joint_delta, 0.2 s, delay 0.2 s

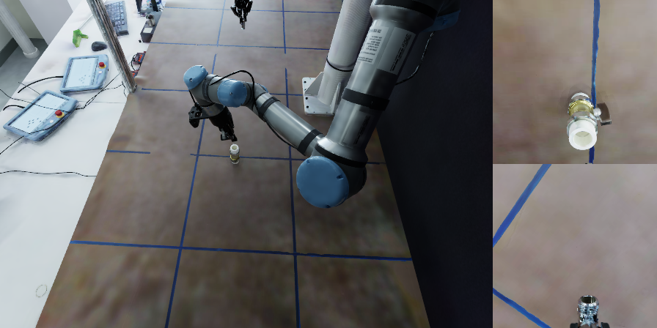R joints 57 -88 102 -74 135 96, 447 -492 107, -10 13 -99, -80 -60 0, 24. L joints -55 -109 -103 -69 -138 -31, 442 416 150, -34 1 -94, -2 -100 0, 0. Camera 370 1100 999, 2 -56 -83, -100 -4 1

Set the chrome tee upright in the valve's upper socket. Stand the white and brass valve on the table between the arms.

R500500499501500501476 L504495524480499497540
